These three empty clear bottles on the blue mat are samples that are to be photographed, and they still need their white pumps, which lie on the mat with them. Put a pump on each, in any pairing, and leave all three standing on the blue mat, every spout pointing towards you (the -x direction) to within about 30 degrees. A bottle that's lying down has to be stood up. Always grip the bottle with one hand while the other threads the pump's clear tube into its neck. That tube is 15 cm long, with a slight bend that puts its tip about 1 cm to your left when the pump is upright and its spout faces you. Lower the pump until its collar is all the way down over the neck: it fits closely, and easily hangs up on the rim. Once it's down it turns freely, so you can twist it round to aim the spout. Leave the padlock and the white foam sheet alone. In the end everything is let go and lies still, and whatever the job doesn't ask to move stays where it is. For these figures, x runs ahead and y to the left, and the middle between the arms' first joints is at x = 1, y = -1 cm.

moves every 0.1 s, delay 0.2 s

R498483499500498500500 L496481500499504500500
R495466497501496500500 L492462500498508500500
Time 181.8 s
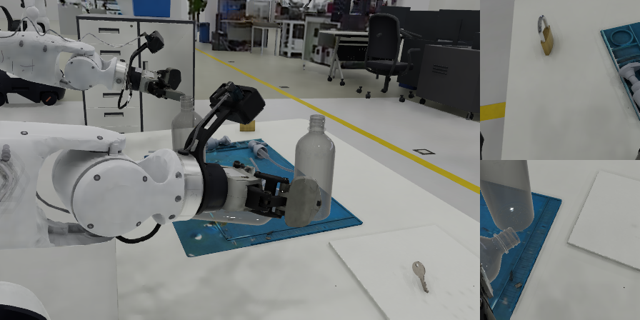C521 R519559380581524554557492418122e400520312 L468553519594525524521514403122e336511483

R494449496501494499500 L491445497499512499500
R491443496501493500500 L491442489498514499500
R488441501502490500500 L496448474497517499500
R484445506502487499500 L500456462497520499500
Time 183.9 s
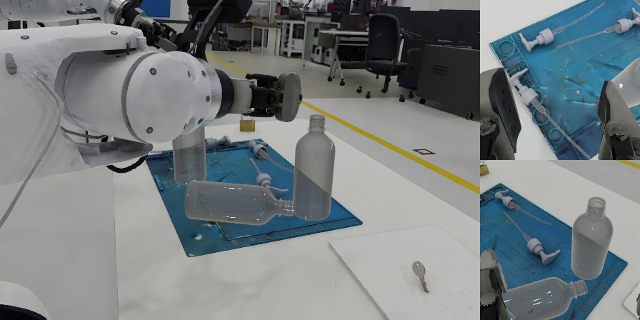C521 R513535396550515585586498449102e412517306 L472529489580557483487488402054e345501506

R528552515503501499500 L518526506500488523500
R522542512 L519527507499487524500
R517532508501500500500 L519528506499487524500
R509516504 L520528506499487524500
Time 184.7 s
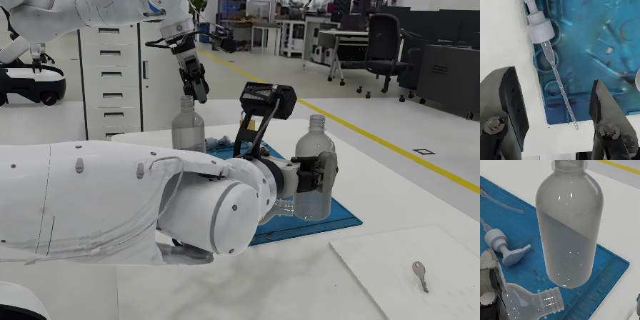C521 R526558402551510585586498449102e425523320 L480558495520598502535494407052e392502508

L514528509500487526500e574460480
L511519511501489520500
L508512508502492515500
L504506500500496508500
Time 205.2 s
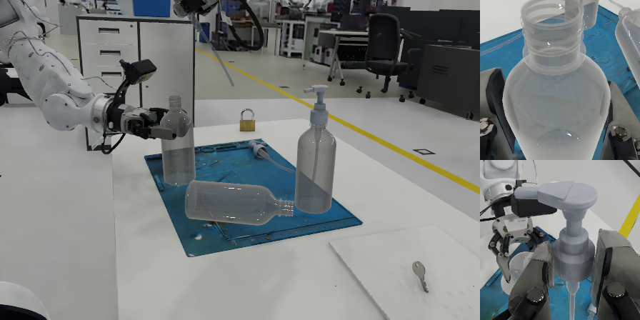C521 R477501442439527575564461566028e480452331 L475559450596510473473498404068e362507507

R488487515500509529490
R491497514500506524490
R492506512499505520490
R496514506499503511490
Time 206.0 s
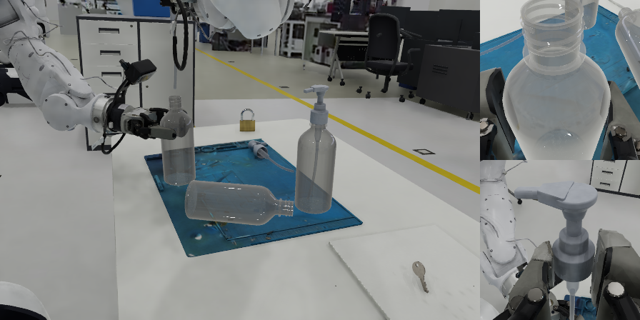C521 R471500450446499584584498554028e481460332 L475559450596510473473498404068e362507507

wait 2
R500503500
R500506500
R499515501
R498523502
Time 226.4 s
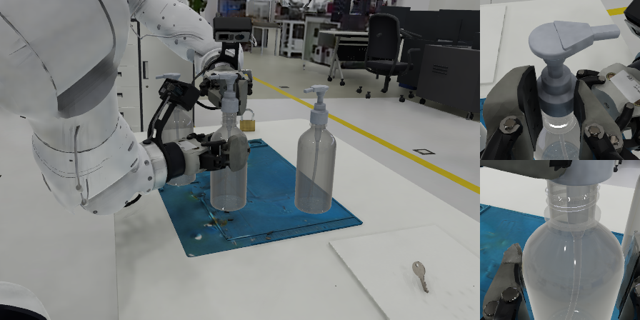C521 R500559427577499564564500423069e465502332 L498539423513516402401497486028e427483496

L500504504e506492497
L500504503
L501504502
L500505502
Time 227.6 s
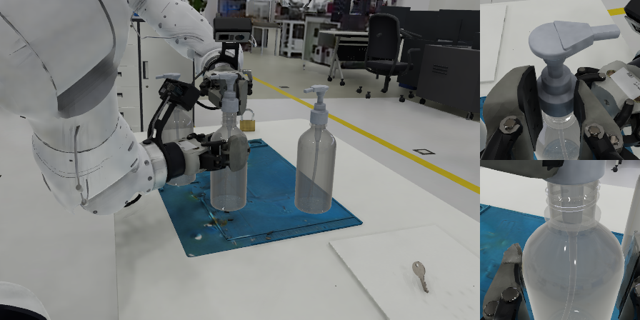C521 R500559427577499564564500423069e465502332 L499539424513515402401497486028e429480495

L498505501
L498504501
L498504502
L498504502
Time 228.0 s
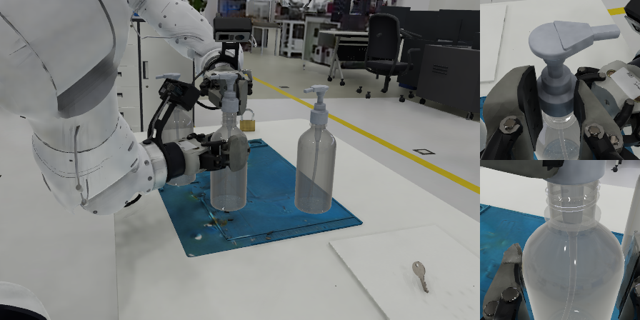C521 R500559427577499564564500423069e465502332 L499539424513515402401497486028e429480495

L499504502
L499505502
L499500502
L499496502
L499497502
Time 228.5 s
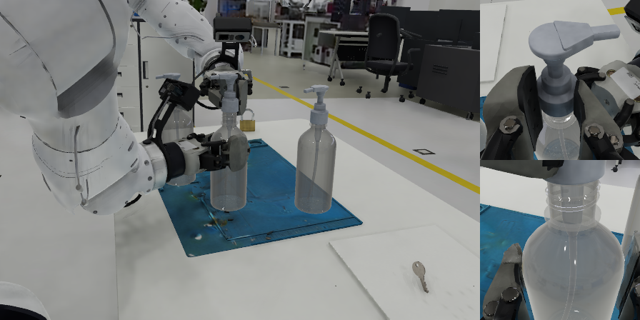C521 R500559427577499564564500423069e465502332 L499539424513516402401497486028e429480496

L500497502
L500498501
L500498500
L501498500
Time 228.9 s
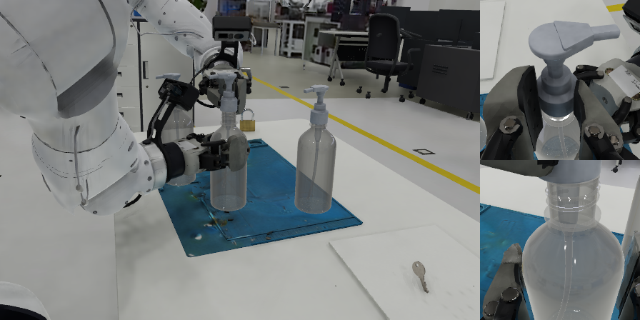C521 R500559427576499565565500424069e465502332 L498539424513517402401497486028e429479497

L501498500
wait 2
L502501499
L502503497
L502504496
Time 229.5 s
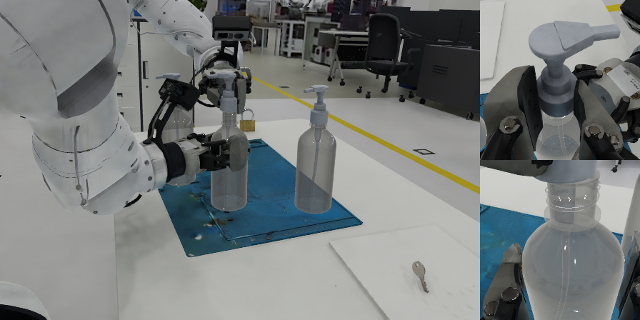C521 R500559427577499564564500423069e465502332 L498538425513517402401497486028e429479496

L501503496
L500502497
L499503498e504496496
L498503498e505495496
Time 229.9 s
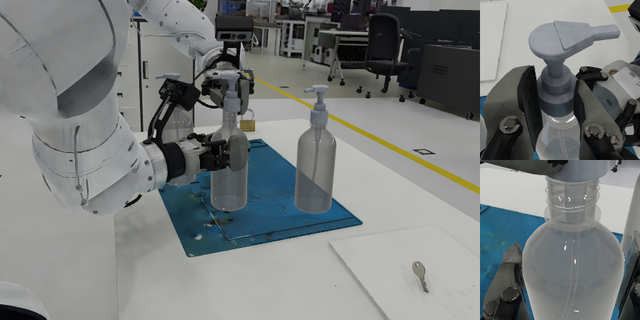C521 R500559427577499564564500423069e465502332 L499539424513517402401497486028e430479495

L497503499
L498504500
L498504500
L498504500
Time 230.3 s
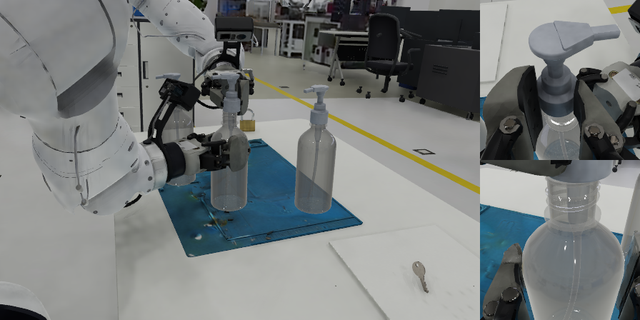C521 R500559427577499564564500423069e465502332 L499539423513516402401497486028e431478494

L498504501
L498504500
L498504500
L499503500
L499503500
L499503500
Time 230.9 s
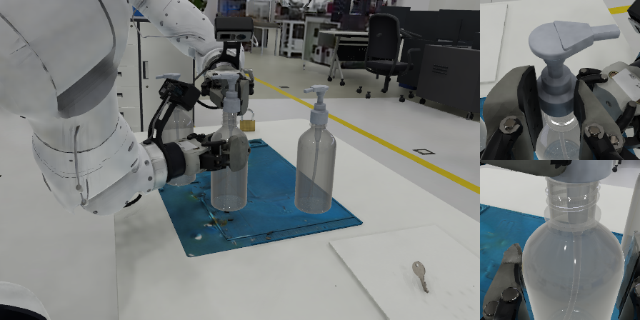C521 R500559427577499564564500423069e465502332 L499539423513516402401497486028e431478494

L498503501
L498503501
L498503501
L499503500
L499503500
L498503501
L497503501
L496503501
L496503501
L496503501
L497503501
L498499501
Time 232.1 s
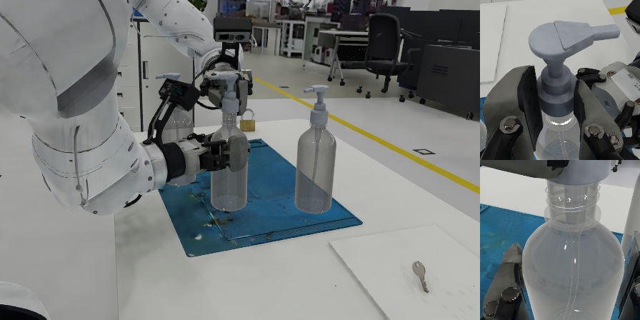C521 R500559427577499564564500423069e465502332 L498540424513517402401497486028e430478495

L499500501e504495496
L500500502e505495495
L500501501
L500501500
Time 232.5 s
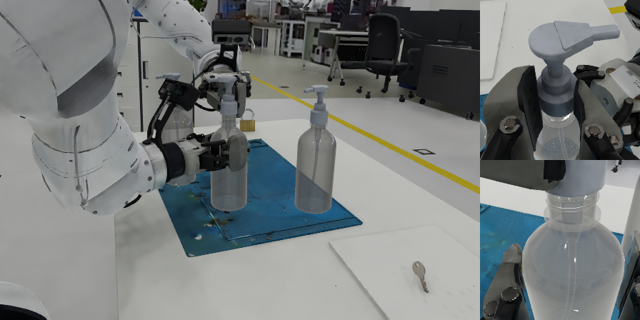C521 R500559427576499564564500424069e465502332 L498540424513516402401497486028e431478494

hold
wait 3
L500503500
L500506500
L500508500
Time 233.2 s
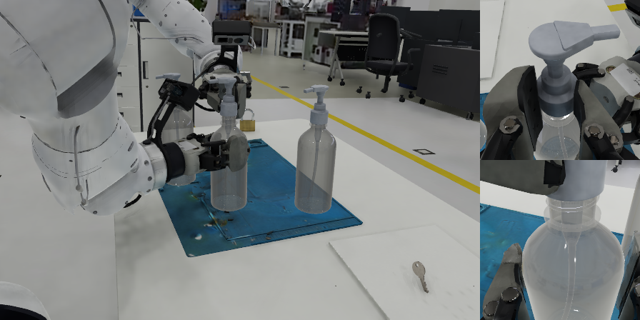C521 R500559427576499564564500424069e465502332 L498541424513517402401497486028e431478493

L500507500
L499504500
hold
L500501500500500500524
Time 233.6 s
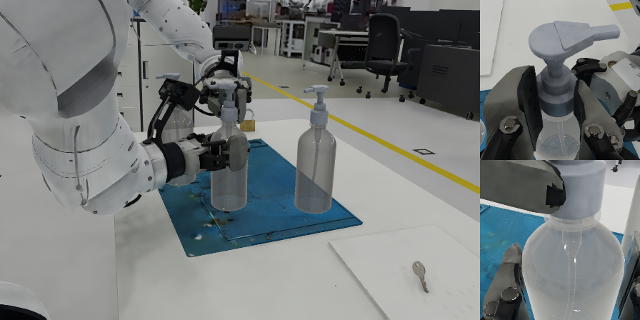C521 R500559427577499564564500423069e465502332 L498543424513517402401497486028e432479492

L500500500500500500524
L500500500500500500520
L501498499
L501498500
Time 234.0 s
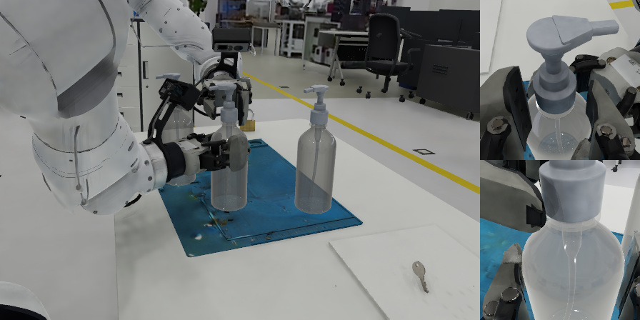C521 R500559427577499564564500423069e465502332 L498544424513517402401497487051e431480492

L501498500
L501498500
L501498500
hold
Le503498496
Le503498496
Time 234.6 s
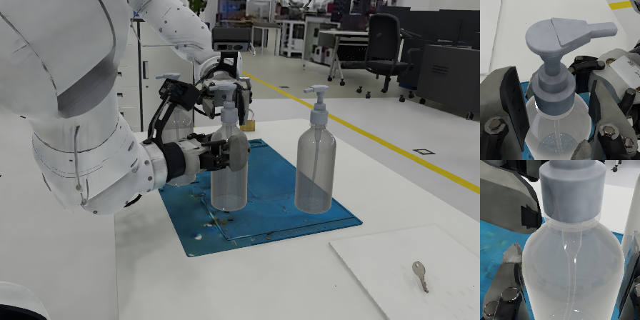C521 R500559427577499564564500423069e465502332 L498543424513517402401497487051e432479492

L499501499
hold
hold
hold
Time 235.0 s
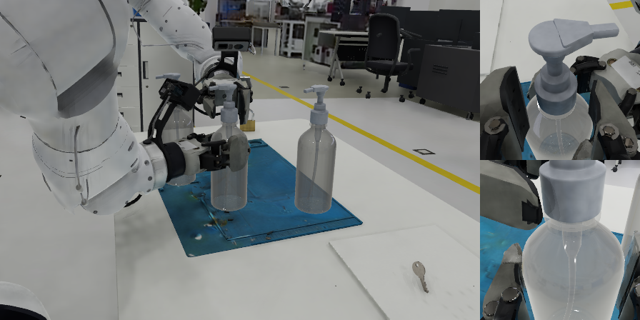C521 R500559427577499564564500423069e465502332 L498543424513517402401497486051e432479491

hold
hold
hold
R500500500500500500533 L499496514
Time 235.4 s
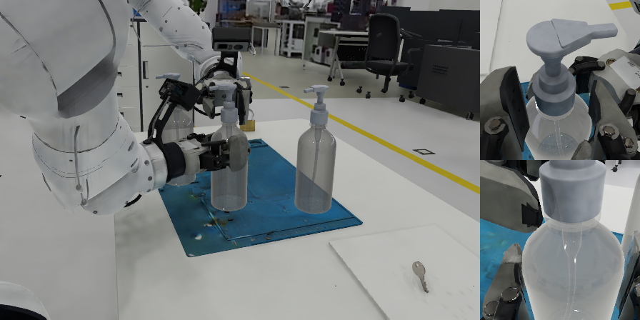C521 R500559427577499564564500423069e465502332 L498543424513517402401497487051e432478492

R500500500500500500533 L497492528
R493500494500500499528 L496476539
R484499490501500499509 L496461541
R474498483 L497443540
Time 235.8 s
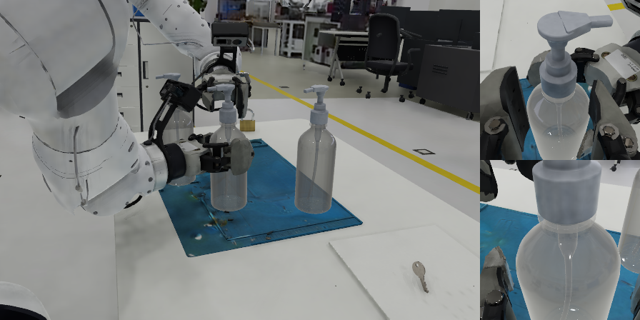C521 R500559425577499564564499423100e465502330 L496539432512517402401496487051e430473497

R468495479 L497435538
R472479482e490496468 L499443530
R477464487e493489466 L500457523
R484449490 L499479511
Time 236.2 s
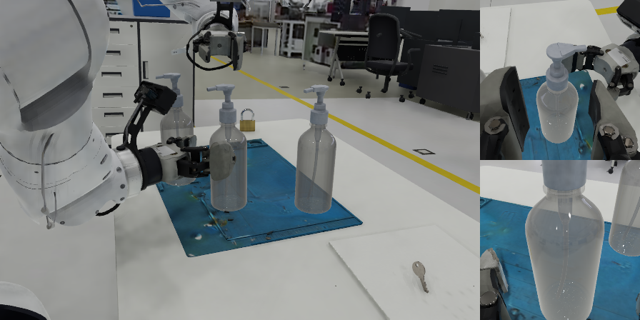C521 R490556417577499564564498423101e463501323 L495517445513517402401497487051e426459508

R485442493 L499493504
R489450496 L498501500e505493495
R491461498 Le506493494
R494480500e498493490
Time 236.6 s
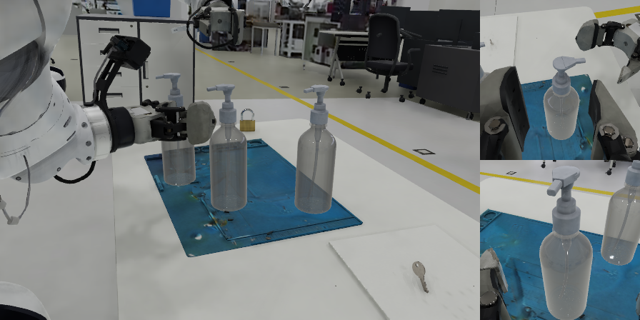C521 R485537413577499563563499423101e462494312 L495511448514516402401497486051e424453511

R497492502e496499494
R499498501
R499497501
R499498501
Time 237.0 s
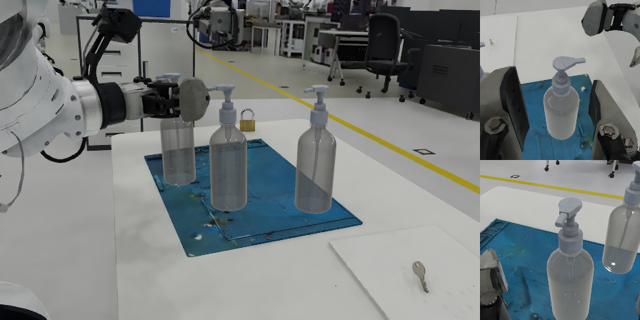C521 R484532412577499564564500423101e462492309 L495511448513517402401497486051e424452510

R499498502
R499498501
R499499501
hold
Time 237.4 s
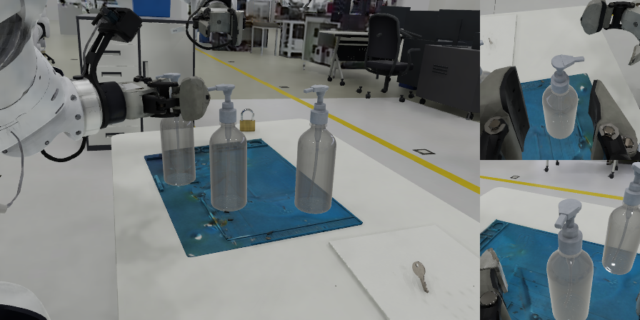C521 R484532412577498564564500423101e462492309 L495512448513517402401497486051e425452510

hold
hold
hold
hold
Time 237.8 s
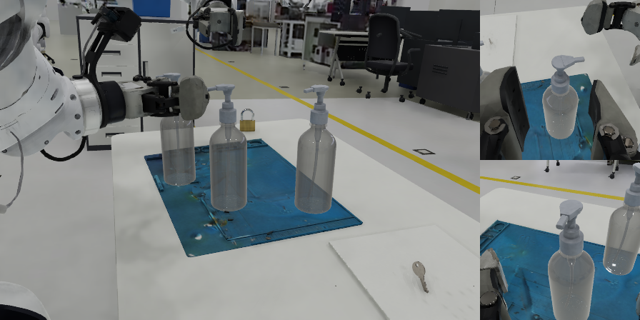C521 R484532412577498564564500423101e462492309 L495512448513517402401497486051e425452510

hold
hold
hold
hold
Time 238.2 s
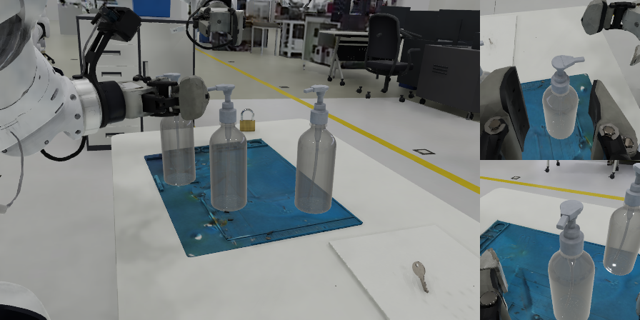C521 R484532412577498564564500423101e462492309 L495512448513517402401497486051e425452510

hold
hold
hold
hold
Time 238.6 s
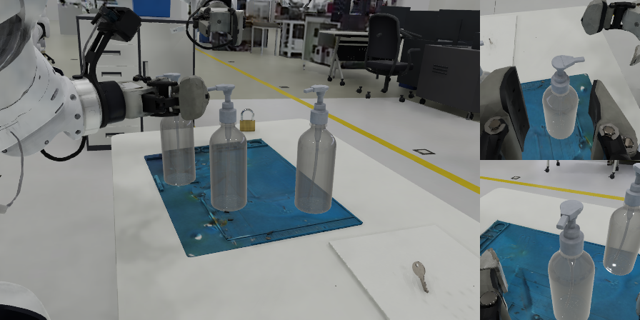C521 R484532412577498564564500423101e462492309 L495512448513517402401497486051e425452510

done
